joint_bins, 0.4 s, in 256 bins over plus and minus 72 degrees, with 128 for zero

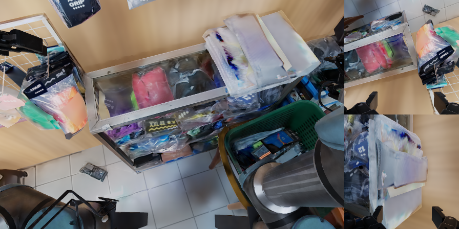R joints 29 -93 139 -152 -35 20, 497 -471 200, 80 26 -55, 52 17 84, 80. L joints 71 -126 112 -103 -83 -16, 376 357 425, 48 -2 -88, 2 100 -2, 88. Camera 55 -3 776, 43 5 -90, 4 -100 -4

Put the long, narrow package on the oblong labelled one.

done
